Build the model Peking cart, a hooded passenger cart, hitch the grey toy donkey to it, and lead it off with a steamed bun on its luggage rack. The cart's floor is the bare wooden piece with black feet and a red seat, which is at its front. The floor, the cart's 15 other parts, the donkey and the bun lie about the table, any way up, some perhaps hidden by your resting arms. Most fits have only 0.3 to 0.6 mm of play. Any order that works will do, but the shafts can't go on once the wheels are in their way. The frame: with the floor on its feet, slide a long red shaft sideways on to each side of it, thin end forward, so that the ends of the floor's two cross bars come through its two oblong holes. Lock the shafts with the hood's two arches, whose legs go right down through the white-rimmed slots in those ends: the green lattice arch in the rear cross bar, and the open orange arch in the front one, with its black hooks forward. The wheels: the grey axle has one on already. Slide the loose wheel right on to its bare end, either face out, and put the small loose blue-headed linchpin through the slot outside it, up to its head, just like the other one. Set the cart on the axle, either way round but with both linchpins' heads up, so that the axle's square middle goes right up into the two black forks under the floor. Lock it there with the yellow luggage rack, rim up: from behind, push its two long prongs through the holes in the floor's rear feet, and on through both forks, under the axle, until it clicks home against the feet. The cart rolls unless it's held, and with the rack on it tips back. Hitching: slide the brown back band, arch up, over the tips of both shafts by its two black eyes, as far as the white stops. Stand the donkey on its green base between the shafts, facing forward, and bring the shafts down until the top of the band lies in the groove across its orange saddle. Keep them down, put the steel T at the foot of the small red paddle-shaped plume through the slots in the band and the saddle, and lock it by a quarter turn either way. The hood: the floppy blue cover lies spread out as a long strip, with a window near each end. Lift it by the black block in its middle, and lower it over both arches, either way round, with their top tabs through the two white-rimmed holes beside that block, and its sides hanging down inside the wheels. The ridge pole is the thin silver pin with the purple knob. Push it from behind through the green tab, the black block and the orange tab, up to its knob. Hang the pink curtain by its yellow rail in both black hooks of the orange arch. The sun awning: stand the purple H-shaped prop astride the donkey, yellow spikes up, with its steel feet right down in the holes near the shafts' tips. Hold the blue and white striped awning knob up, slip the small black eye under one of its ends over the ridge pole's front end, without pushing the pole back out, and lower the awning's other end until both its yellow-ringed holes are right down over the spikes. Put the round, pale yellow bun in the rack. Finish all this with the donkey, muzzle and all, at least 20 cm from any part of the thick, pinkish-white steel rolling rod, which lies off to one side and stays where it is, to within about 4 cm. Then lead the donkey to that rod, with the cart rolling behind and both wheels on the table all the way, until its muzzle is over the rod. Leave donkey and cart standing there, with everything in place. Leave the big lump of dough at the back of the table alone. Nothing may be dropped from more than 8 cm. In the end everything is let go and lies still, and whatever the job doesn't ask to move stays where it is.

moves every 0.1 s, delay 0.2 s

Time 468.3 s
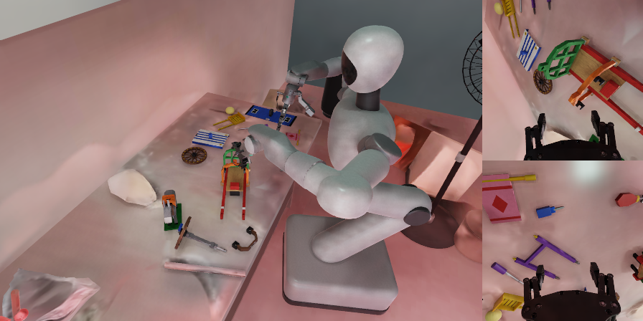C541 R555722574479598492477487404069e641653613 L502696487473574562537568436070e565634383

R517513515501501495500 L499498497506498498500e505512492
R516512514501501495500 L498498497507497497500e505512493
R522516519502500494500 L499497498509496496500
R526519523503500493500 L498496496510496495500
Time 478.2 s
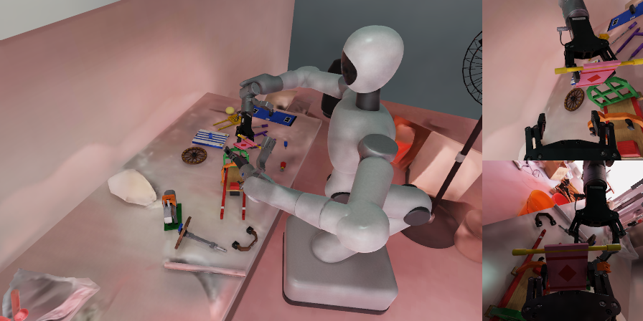C541 R507691500491538408431431479058e584665600 L498688484466520592572568511070e576652372

R490490487495501499490
R491490487496501499490
R492492490496501499490
R493492491497500499490
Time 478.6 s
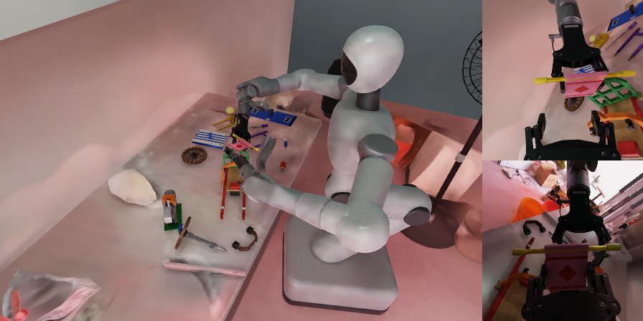C541 R504688495490532406429431484058e581666597 L498688484466520592572568511070e576652372

R495493493497500500490
R496493494
R496494495498500500490
R496494494498500499490
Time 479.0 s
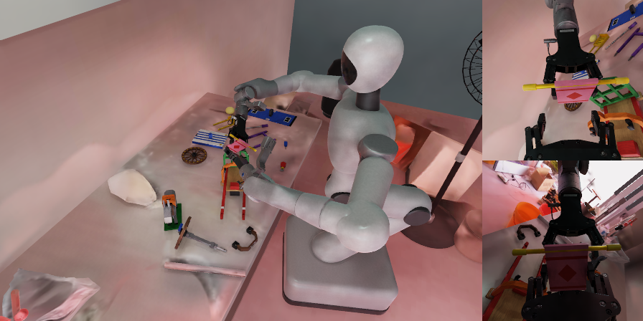C541 R502687493490529405429431487058e578667595 L498688484466520592572568511070e576652372

R496494495498500499490
R497495496
R498495498
R499496499
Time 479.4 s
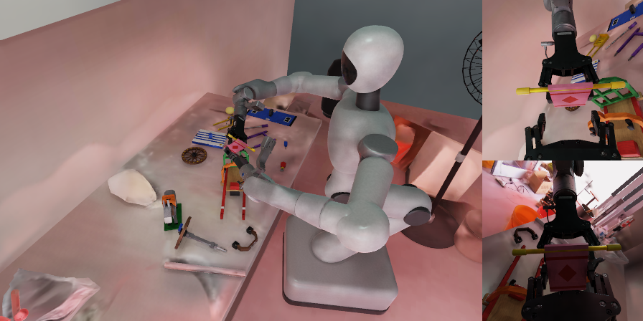C541 R500686491490527404428432488058e577668593 L498688484466520592572568511070e576652372

R499496499
R500496499
R500496499
R500496500
R500496500
R500496500
R500496499
R500496499
R500497500
R500497500
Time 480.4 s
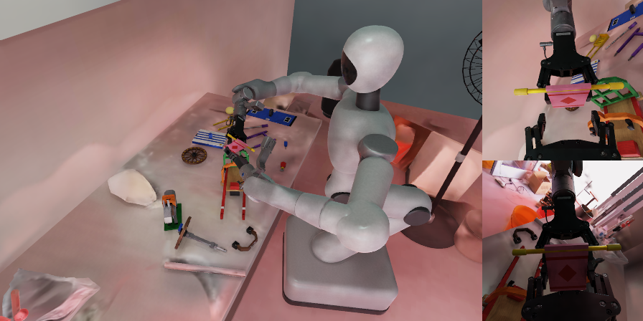C541 R500685491490527404428432488058e577668593 L498688484466520592572568511070e575652372

R500497500
R500498500
R500498499
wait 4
L497502508
L495504515500499500500
L496504511
L497503509
L495502509
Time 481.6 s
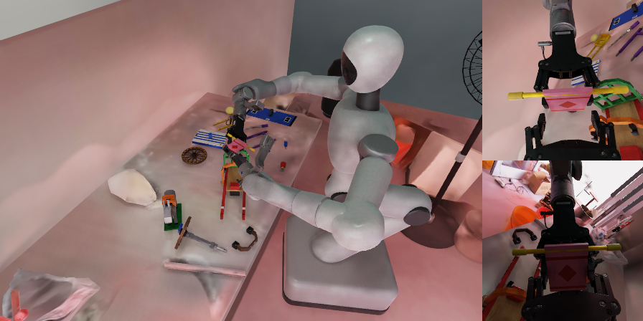C541 R500685490490527404428432489058e577667593 L497689488466520592572568512070e573652374

L496502510
L497502508
L497502507
L497501506
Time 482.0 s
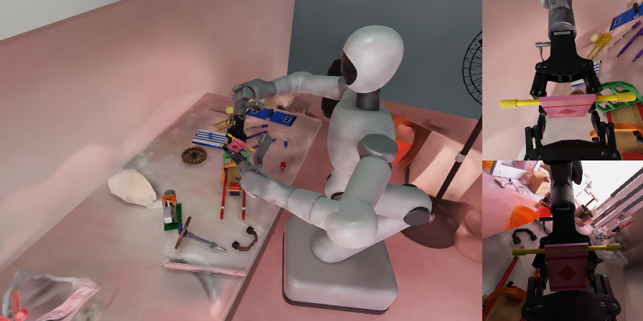C541 R500685490490527404428432489058e577667593 L496690492466520592572568512070e570653376

L497501503
L497501504
L497501505
L498500504
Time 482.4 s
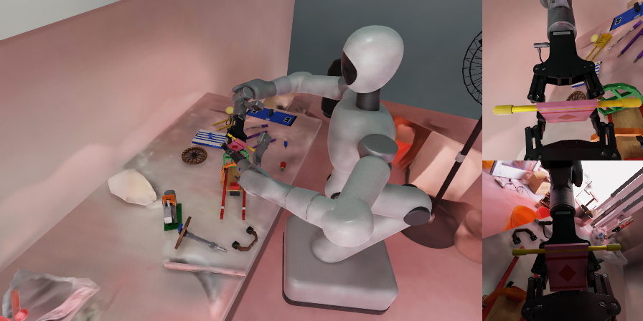C541 R500685490490527404428432489058e577667593 L495690494466520592572568512070e568653377

hold
hold
L499500500500499499460
L499500500500499499460
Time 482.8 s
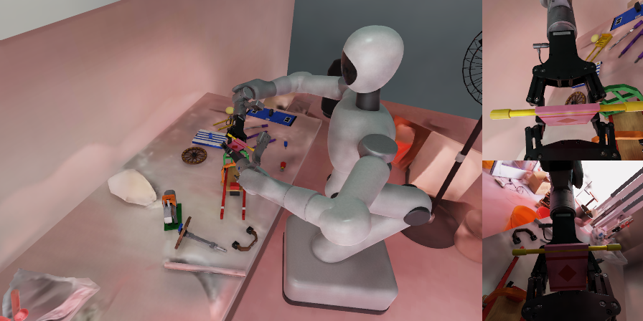C541 R500685490490527404428432489058e577667593 L495690495466520592572568512070e567653378

L500499500500500500460
L501500501500500500460
L501500501500500500460
L501500501500500500460
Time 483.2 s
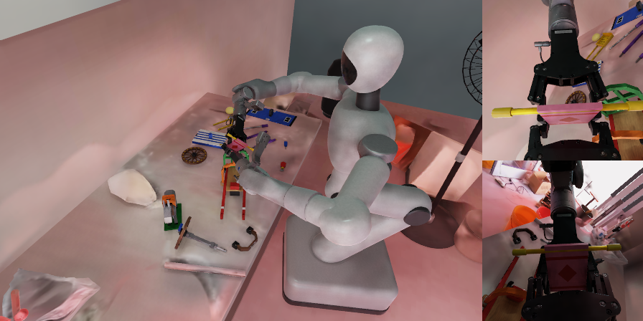C541 R500685491490527404428432488058e577667593 L494690494465520592572568512058e567653378

hold
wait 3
R500499500499500500514
R500499500499500500512
R500500500499500500511
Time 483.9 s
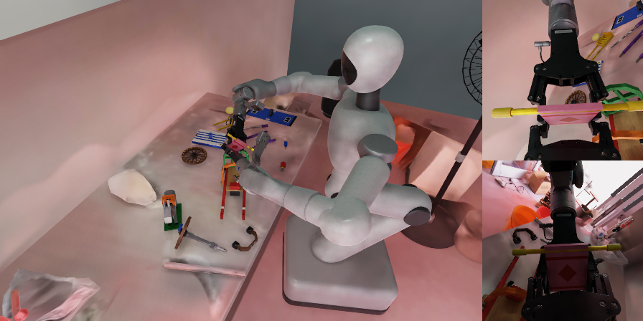C541 R500685491490527404428432488058e577668593 L494690494465520591572568513058e567653378

R500503501
R500503501
R500503501
R500503501
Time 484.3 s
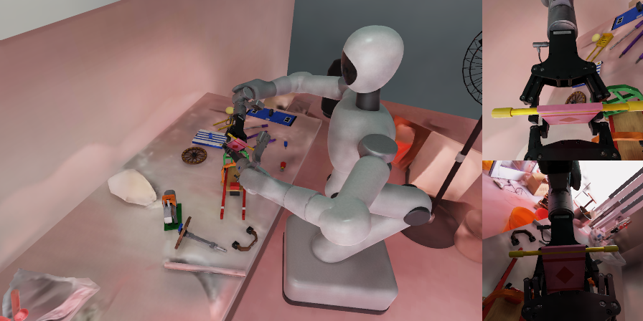C541 R500684490490525404428431489069e577668593 L495690495465520592572568512058e567653378

R501502503
R501501505
R501500508
R501500510
R501499514
R501498515
R500498513
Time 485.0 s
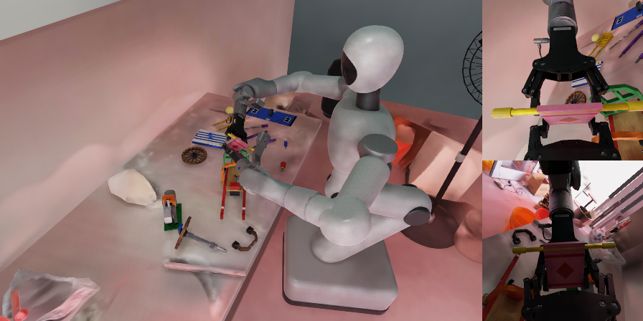C541 R501683494490525404428432489069e578667594 L495690495465520592572568512058e567653378

R500498511
R500499509
R500499509
R500499508
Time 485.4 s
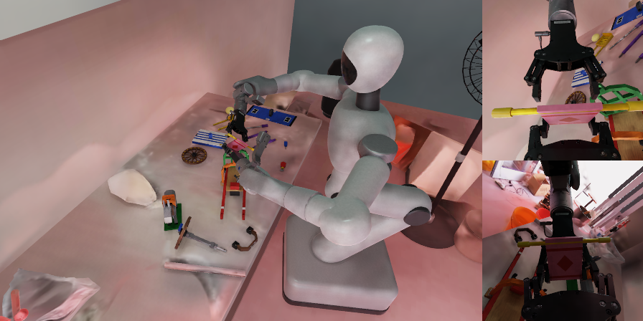C541 R501682498490525404428432489069e580667596 L495690495465520592572568512058e567653378

R500499508
R500499508
R500500507
R500501505
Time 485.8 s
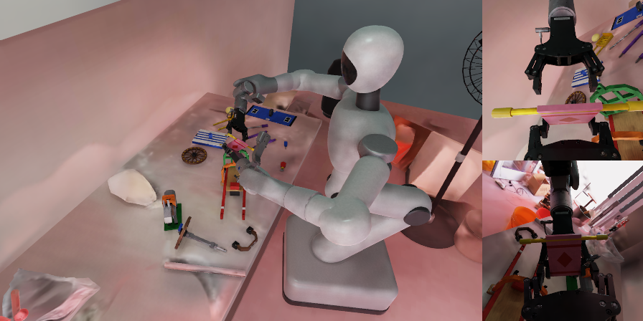C541 R501682500490525404428432489069e580666597 L495690495465520592572568512058e567653378

R500501503
hold
hold
hold
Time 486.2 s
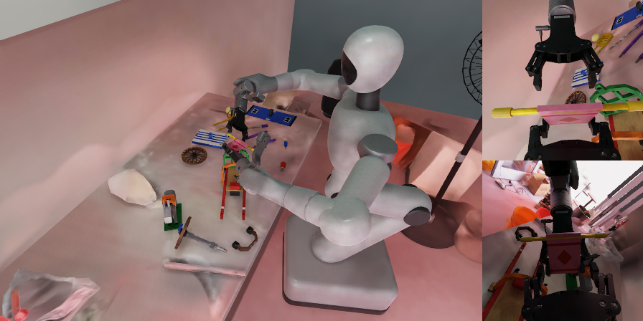C541 R501682501490526404428432489069e581666597 L495690495465520592572568512058e567652378

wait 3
L501500495497501494490
L502501491494501487490
L500503488493501486490
L501507489494501486490
L500514489494500486490
L501520490493501485490
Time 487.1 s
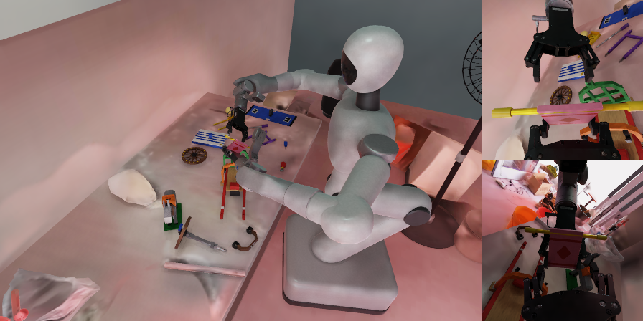C541 R501682501490526404428432489069e581666597 L496693491473535590585552505058e567650378

L502526490493501485490
L501528490493501485490
L502533490494501485490e491510508
L502536490494501486490e490514508
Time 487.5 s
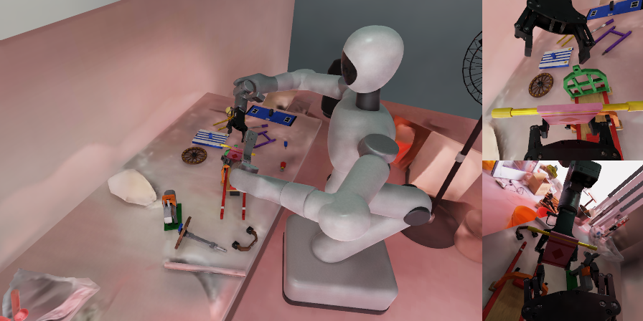C541 R501682501490526404428432489069e581666597 L497702486484549586595533499058e565650380

L502526494496500490490
L501525496497500492490
L502531495496501490490
L503534495496501490490
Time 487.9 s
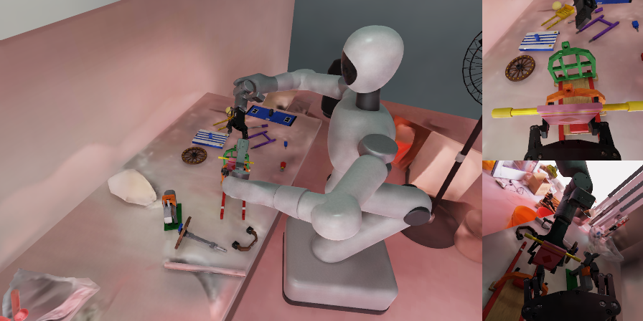C541 R501682501490526404428432489069e581666597 L497713483493556583598518497058e562653383

L502531502497500491490
L502529506497500492490
L503527508497501494490
L503521506498500495490e494513510
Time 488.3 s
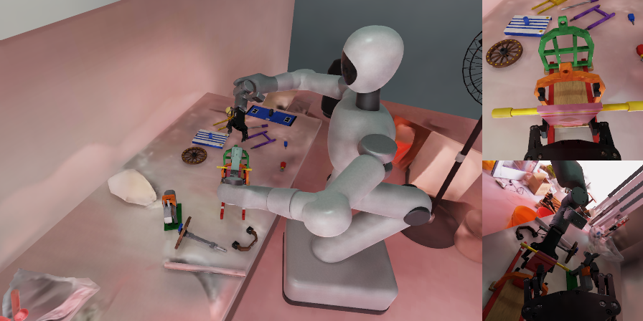C541 R501682501490526404428432489069e581666597 L498726483501560580600505496058e558657387

L503513509499500497490e496511507
L501505512
L500501512
L500501507
